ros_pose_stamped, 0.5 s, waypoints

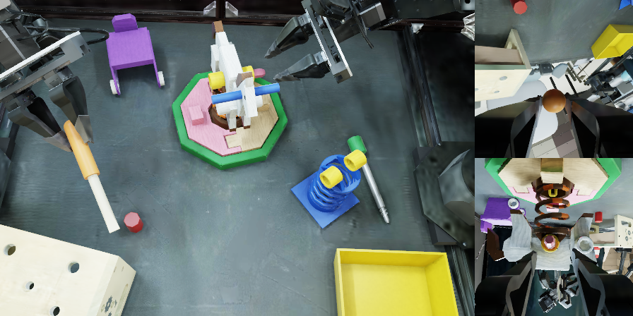R 179 -98 156, -22 85 -49, -96 -27 -4, 40. L -23 173 244, -52 -51 -68, 33 -86 39, 19. Camera -261 -11 699, 44 -4 -90, 1 -100 5
right_pose: {position: {x: 0.1793, y: -0.0977, z: 0.1560}, orientation: {x: -0.695, y: 0.510, z: 0.394, w: 0.320}}
right_gripper: {position: 0.0403}
left_pose: {position: {x: -0.0232, y: 0.1729, z: 0.2444}, orientation: {x: 0.913, y: 0.094, z: -0.313, w: 0.246}}
left_gripper: {position: 0.0192}

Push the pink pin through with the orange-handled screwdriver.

right_pose: {position: {x: 0.1796, y: -0.0978, z: 0.1559}, orientation: {x: -0.695, y: 0.510, z: 0.393, w: 0.319}}
right_gripper: {position: 0.0404}
left_pose: {position: {x: -0.0569, y: 0.1757, z: 0.2649}, orientation: {x: 0.928, y: -0.187, z: -0.174, w: 0.271}}
left_gripper: {position: 0.0000}
